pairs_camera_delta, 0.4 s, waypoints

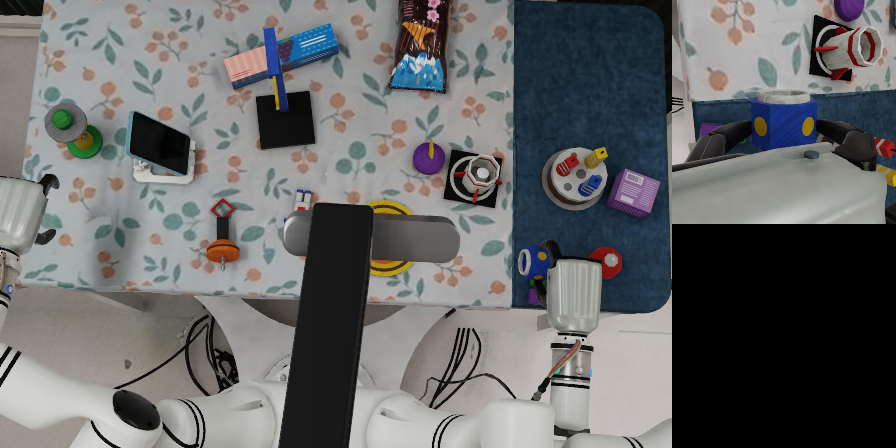R 336 67 1340, -25 -33 91, 8 -94 -32, 51, tips -3 67 131, -2 138 138, -12 91 82, -30 90 78, -49 95 76. L -448 -25 1294, 30 -3 95, 11 -99 -7, 64, tips 16 56 135, 17 137 143, 22 87 83, 39 88 76, 57 95 71. Camera 1449, 0 -20 -98

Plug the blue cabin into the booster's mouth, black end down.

R: position x=-10 y=-41 z=-2 rotation rx=+2.7 ry=-23.5 rz=+10.2 grip=-49 thumb thumb_x=+0 thumb_y=+0 thumb_z=+0 index index_x=+0 index_y=+0 index_z=+0 | L: position x=+1 y=+0 z=+1 rotation rx=-0.1 ry=+0.0 rz=-0.1 grip=+4 thumb thumb_x=+0 thumb_y=+1 thumb_z=+0 index index_x=+0 index_y=+0 index_z=+0 middle middle_x=+0 middle_y=+0 middle_z=+0
